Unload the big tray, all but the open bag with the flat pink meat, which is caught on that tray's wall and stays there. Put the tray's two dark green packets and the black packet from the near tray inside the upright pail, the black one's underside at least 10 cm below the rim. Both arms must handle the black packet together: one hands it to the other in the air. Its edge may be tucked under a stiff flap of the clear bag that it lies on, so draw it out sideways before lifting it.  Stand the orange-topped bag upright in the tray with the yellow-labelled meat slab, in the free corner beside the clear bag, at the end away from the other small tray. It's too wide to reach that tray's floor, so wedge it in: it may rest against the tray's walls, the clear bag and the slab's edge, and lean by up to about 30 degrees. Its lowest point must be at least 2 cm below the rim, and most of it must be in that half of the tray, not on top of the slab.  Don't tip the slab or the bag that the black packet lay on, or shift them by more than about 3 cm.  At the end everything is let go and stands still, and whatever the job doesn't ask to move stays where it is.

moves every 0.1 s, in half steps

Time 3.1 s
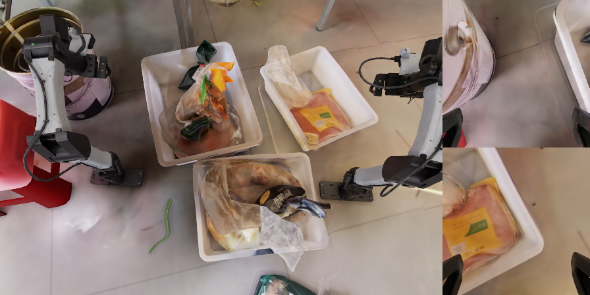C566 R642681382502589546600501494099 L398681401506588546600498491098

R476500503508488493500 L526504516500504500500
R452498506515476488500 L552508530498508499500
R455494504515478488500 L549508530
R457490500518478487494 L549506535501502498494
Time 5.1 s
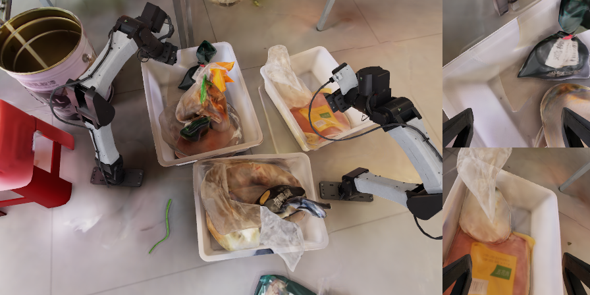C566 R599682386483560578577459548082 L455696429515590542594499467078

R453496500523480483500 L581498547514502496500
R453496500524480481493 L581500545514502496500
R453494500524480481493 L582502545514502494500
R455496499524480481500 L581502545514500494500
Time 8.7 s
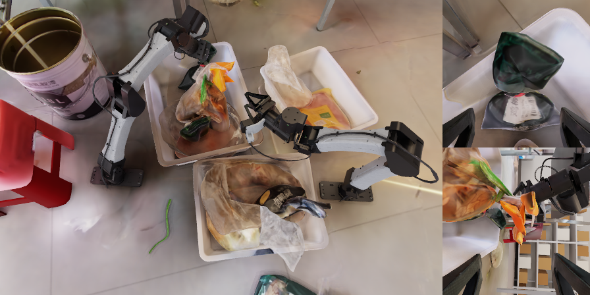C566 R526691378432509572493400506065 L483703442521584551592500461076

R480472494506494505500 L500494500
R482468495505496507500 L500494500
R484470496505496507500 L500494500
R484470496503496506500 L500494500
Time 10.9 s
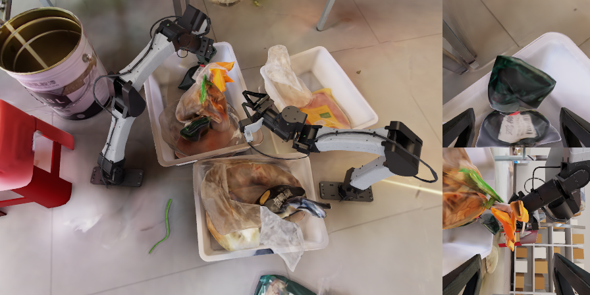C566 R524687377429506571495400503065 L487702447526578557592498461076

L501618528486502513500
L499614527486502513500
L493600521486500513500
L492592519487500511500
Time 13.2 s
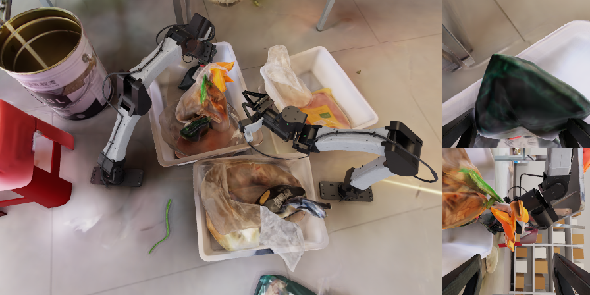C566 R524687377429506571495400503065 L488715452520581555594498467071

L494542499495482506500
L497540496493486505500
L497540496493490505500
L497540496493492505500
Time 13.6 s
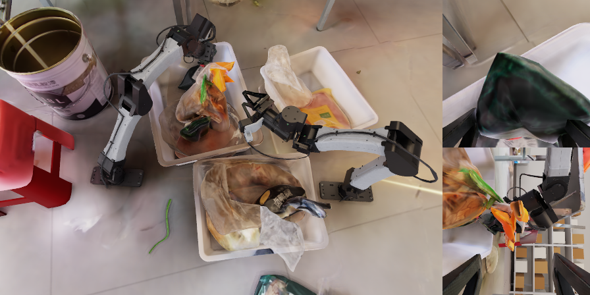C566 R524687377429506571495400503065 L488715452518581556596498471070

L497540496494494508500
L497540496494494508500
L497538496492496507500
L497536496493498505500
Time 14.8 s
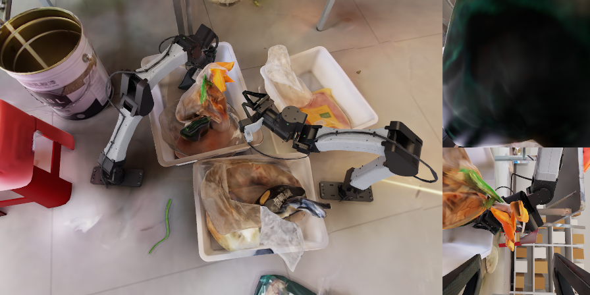C566 R524687377429506571495400503065 L486728449510586550597504474070

L505448503509502491491
L507438508510502489491
L510438515512502490491
L514438521513502489494
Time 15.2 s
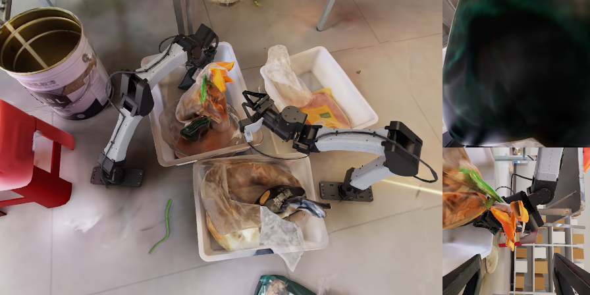C566 R524687377429506571495400503065 L486726449511586551597503474058

L511448517510502489500
L507458513508502493500
L506458510508502493500
L506458510508502493500
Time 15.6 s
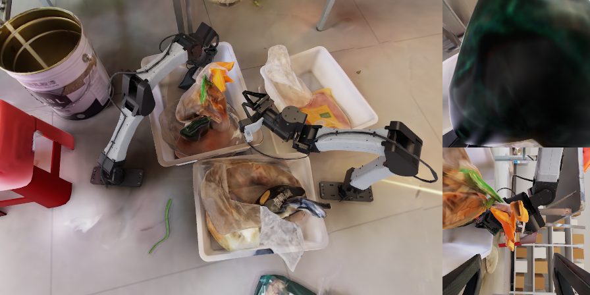C566 R524687377429506571495400503065 L487726450511585551597503474056

L506458510508502493500
L506458510509502491500
L505460507508502493500
L503466506505504494500
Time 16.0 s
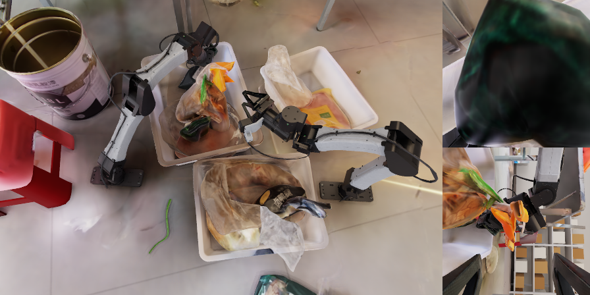C566 R524687377429506571495400503065 L487725451512585552597502474056

L504466505505502494500
L503470504505502496500
L501482498
L501486498
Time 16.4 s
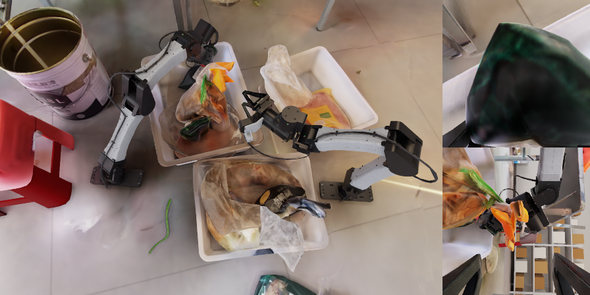C566 R524687377429506571495400503065 L487722452513584553597501475056

L499488497
L499488497
L499488497
L499488497
L499488497
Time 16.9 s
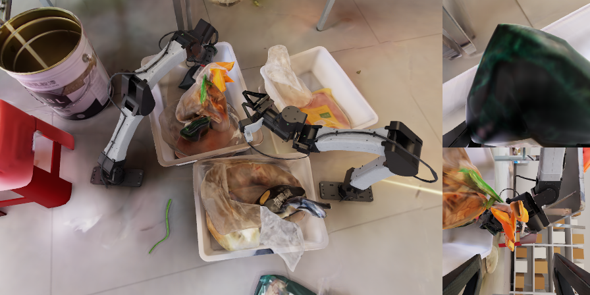C566 R524687377429506571495400503065 L487722452513584553597501474056

L499490497
L501492498
L501496498
hold
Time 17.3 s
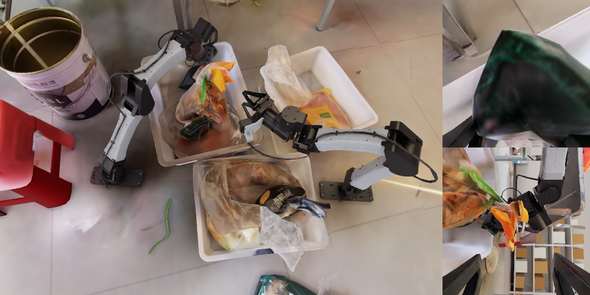C566 R524687377429506571495400503065 L487720451514583554597501474056

L500504500
L500506500
L500504500
L500506500
L500504500
R476500519 L500506500500500500477
R454496539500496500500 L500504500500500500477
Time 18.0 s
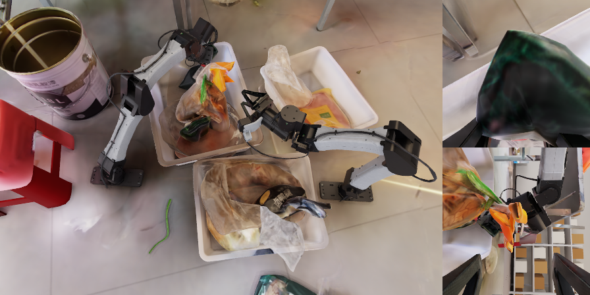C566 R521686378429505570496400503065 L487720452514583554597501474045

R450500544 L501506498500500500487
R449504550499494497500 L501506498500500500490
R446504555499494497500 L501506498500500500490
R453504550499494497500 L500506500500500500490
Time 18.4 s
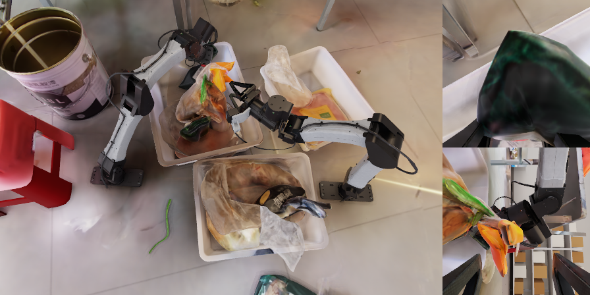C566 R512685386427504569497400503065 L487720452514583554596501474044

R451514551498496495500 L500506500
R446516555498496495500 L500506500
R458514546 L500504500
R469518538 L500504500
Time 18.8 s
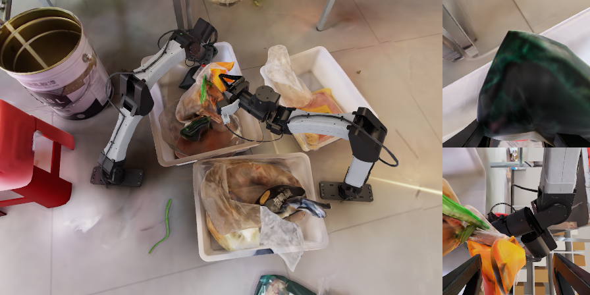C566 R504685393426504567497400503065 L487720452514583554596501474044

R474514532 L500504500
R483512525 L500504500
R494518520 L500504500
R500520513498502495500 L500480504504500497490
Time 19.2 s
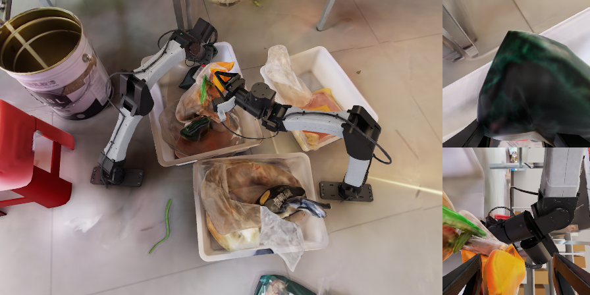C566 R501685395426504567497400503065 L487720452514583554596501473044

R501518512 L499456511507500495490
R502518513498502495500 L498426508512500490490
R502516513 L497398505515500488490
R502514510 L495402506517498489490
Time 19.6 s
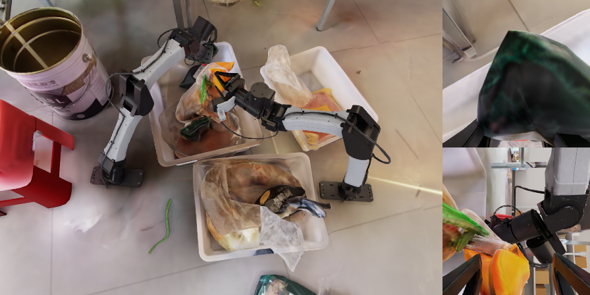C566 R501686396426505567496400503065 L488717451516583554596500473044

R501508507 L489382499521498486490
R501504503 L486368493523498487490
L484362487523498487490
L485388490519498490490
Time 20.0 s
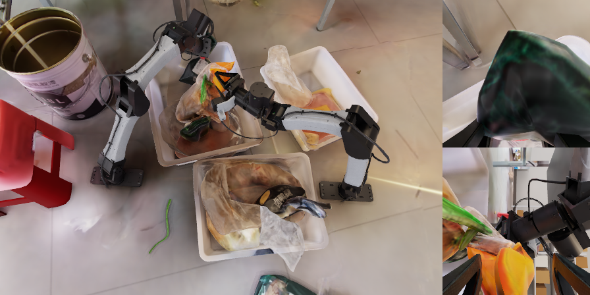C566 R501687397426506568495400503065 L487705450520578559596497472044

L487404491516498490490
L489414492515498492490
L489416492515498492490
L489414492515498492490
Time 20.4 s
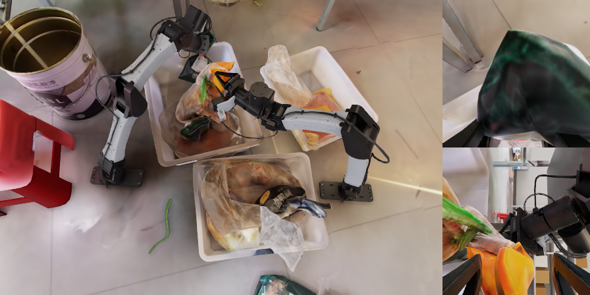C566 R501687397426506568495400503065 L486700449521577561596495472044

L487414491515496492490
L488416493515496492490
L489416494515496492490
L489414494516496490490
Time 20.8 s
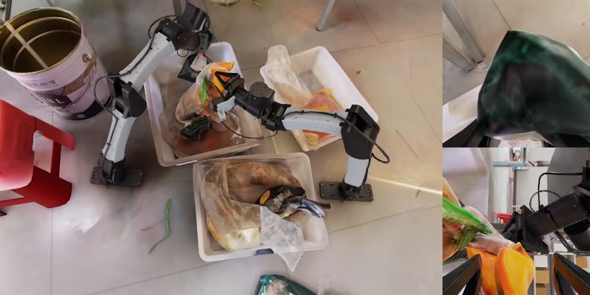C566 R501687397426506567495400503065 L485698448521576561596495472044

L491414495516496490490
L491420495515496492490
L492426498515498492490
L494436499515496492490
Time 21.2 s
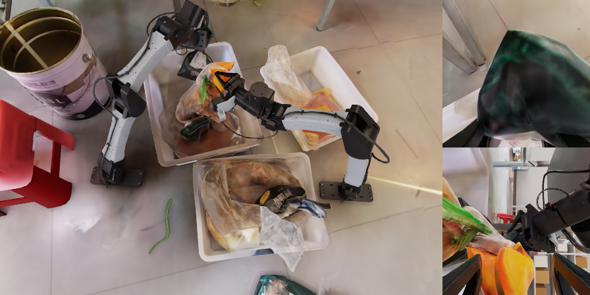C566 R501687397426506567495400503065 L485694447522575562596495472044

L494442499514496494490
L494444499512496495490
L492448498512496495490
L496452498512498495490
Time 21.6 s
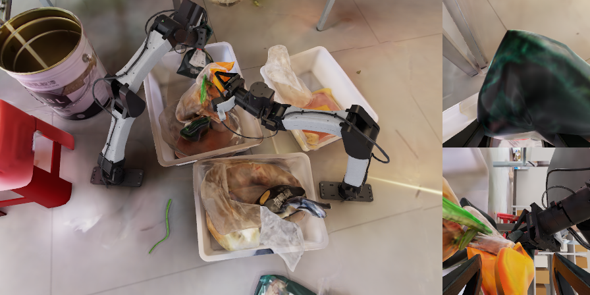C566 R501687397426506567495400503065 L484690447523573565596494473043

L498468499509498496490
L498484499
hold
L501508503
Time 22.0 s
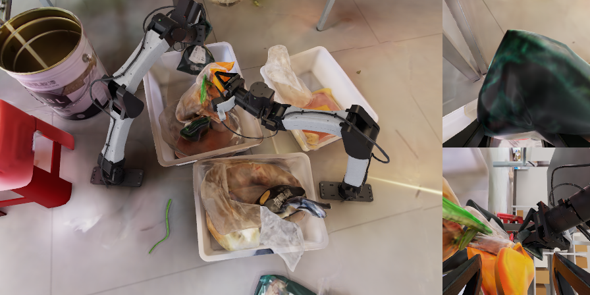C566 R501687397426506567495400503065 L484686447523570567596494473043

L502508501
L502508501
L502508501
L502508501
L502508501
L502508501
L502508501
L502508501
L502508501
L502508501
L502508501
L502508501
L502508501
L500508500
L500508500
R500500500500500500460 L483484493502498501490
R500500500500500500460 L464458488504496500490
R500500500500500500460 L447432481507496499490
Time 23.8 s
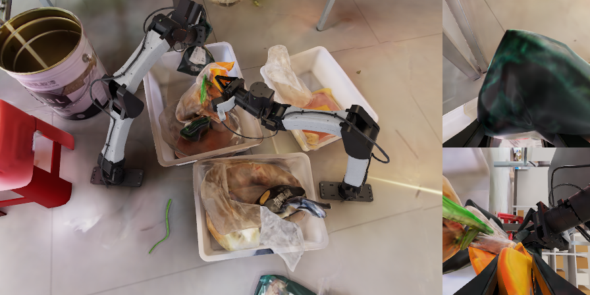C566 R501687397426506567495400504026 L483687447522571567596494474043

R500496500500500500473 L452428479510496498490
R500498500500500500478 L443410479513494498490
R500496500500500500479 L431408482514494498490
R500498500500500500480 L422404481516492499490
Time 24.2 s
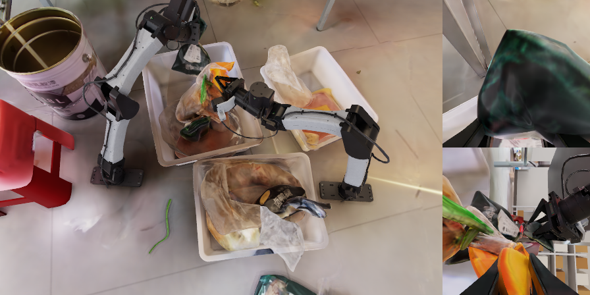C566 R501687397426506567494400503022 L478679443522569568597494475043

R500498500499500502480 L432410487517494498490
L429410481516494499490
L428420478514494503490
L422422477514494503490
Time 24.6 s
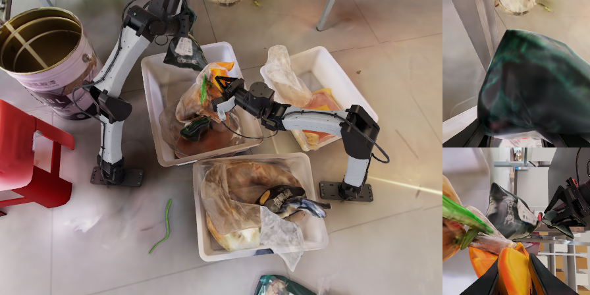C566 R501687397426506567494400503022 L471668441521565573597494477043

L434430483514494503490
L430424479515494501490
L426424477517494502490
L420416476518494500490
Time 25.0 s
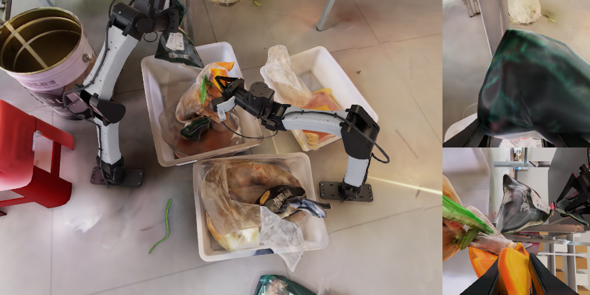C566 R501687397426506567494400503022 L463659438520560578598494480043

L431428477515494501490
L431428477517494502490
L430426474517496502490
L420418472520494501490
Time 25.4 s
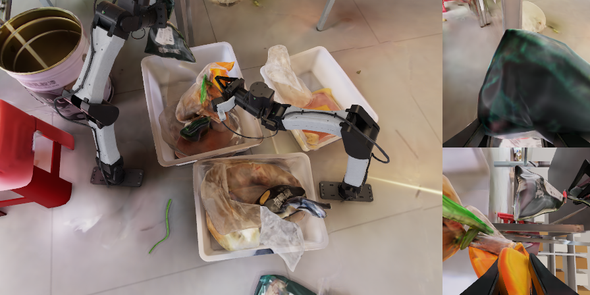C566 R501687397426506567494400503022 L455651436517555581598495482043

L430428474517494502490
R497492501 L432424471520496501490
R496488503 L430424470520496501490
R495482504 L420418467521494502490
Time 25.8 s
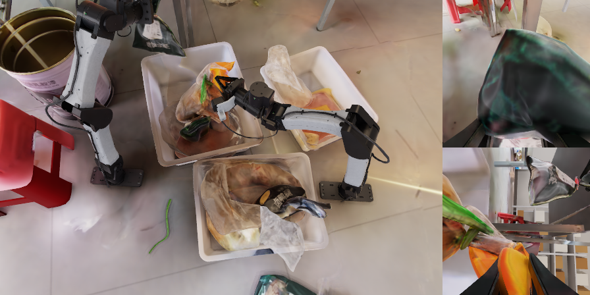C566 R501687397426507567494400503022 L446643433515550585599496486043

R495482504 L434428470518496500490
R495478504 L434428467518496500490
R493472505 L429426467520496501490
R492468507 L420422463521494502490
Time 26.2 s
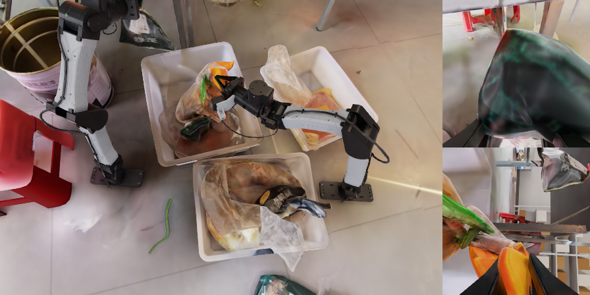C566 R501687397427509567493400505022 L436636431511545589599497490043

R493468505 L435430464520496501490
R495464506503500506490 L435430461520498501490
R492460507503498506490 L427434462519496503490
R492456507503498506490 L418434462519494503490
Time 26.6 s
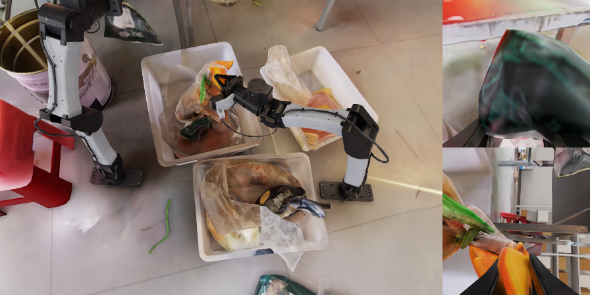C566 R500687398427510567491401506022 L426629428506539592600497494043

R493456505505498507490 L437444465516496504490
R494458503505500507490 L436446462516496504490
R495458502505500507490 L429452463515496506490
R496460503507500508490 L416454463514492507490
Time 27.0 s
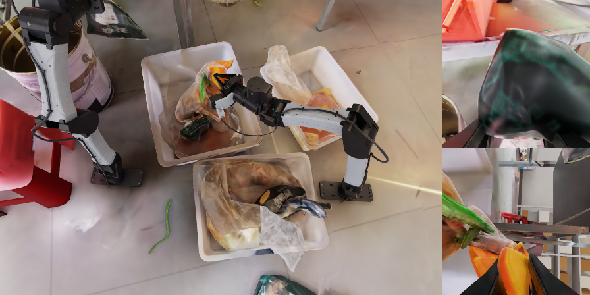C566 R500686398427511567491401506022 L414623425500534594600498501043

R496460503507500508490 L438462467512496507490
R496460503507500508490 L440470473510496507490
R496460503507500508490 L437478478507496508490
R497462501505500507490 L421480479505492507490
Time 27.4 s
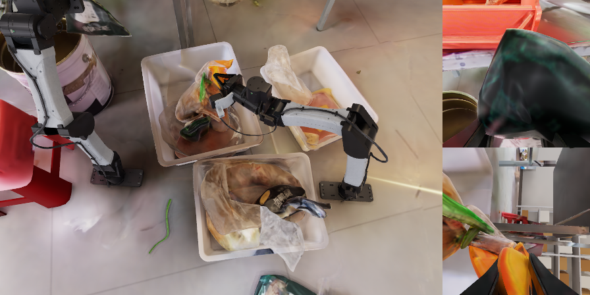C566 R500686399427511567491401506022 L401620421492530595600500508043

R497464501505500507490 L442484481504496509490
R500466500505500507490 L445482480505498507490
R501466498505500507490 L441478478507498508490
R501468498505500507490 L425476474509492509490
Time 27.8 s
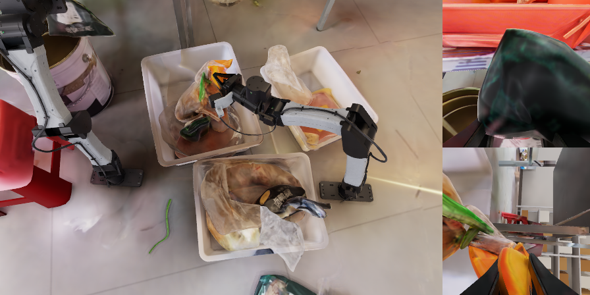C566 R499686399427511567491401506022 L389620420484531594599501516043

R501470498505500507490 L447474477509496509490
R501470498505500507490 L448476479508498511490
R501472498503500506490 L440482485506498510490
R503472499503500506490 L424482485505496512490
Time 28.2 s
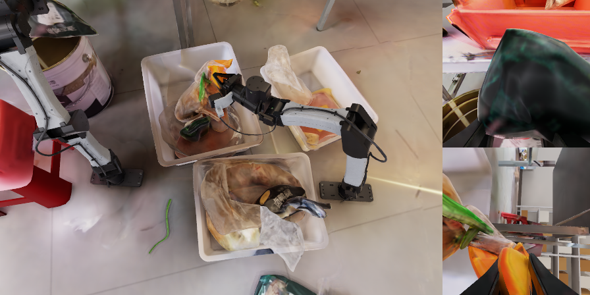C566 R499686399427511567491401506022 L376618417476528593597503524043

R503472499503500506490 L448484491505500512490
R503474499503500506490 L451498499501502512490
R503474499503500506490 L445512505496504512490
R503476499502500505490 L427530507489500512490
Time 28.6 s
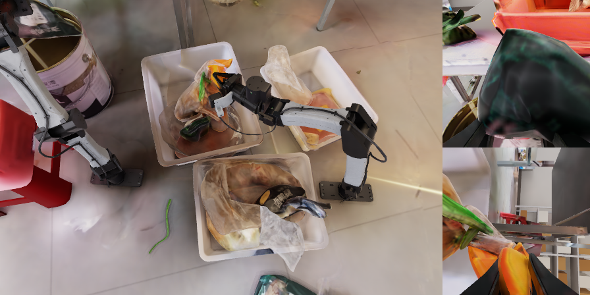C566 R499685399427510567491401505022 L366618415471527592596506529043

R503478499 L447524506490502511490
R503480499 L461540514485508508490
R503480499 L466562518479512505490
R503482499 L459582517474510502490
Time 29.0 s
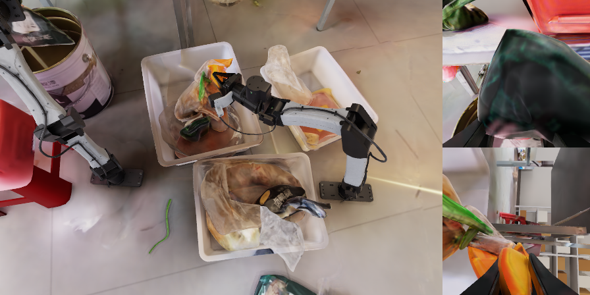C566 R499685399427510567491400505022 L358626416470535589595509529043

R503484499 L468564513480510503490
R503486499 L482554509484512505490
R504486497 L489556508483514502490
R504488497 L489574508478514500490
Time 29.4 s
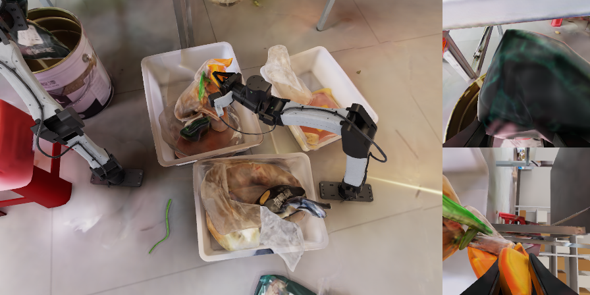C566 R499684399427509567492400505022 L354638418473546584596511525043

R504490497 L492552503486512502490
R504490497 L495558506484514501490
R504490497 L497562510482516500490
R504492497 L497570514481516497490
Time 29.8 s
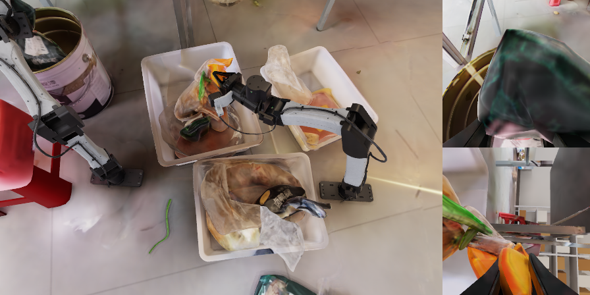C566 R499684399427509567492400505022 L352648420477555580597511521043

R502492496 L497558514485514499490
R502492496 L495570522482514495490
R502492496 L496582529481516492490
R502492496 L496598538476518490490
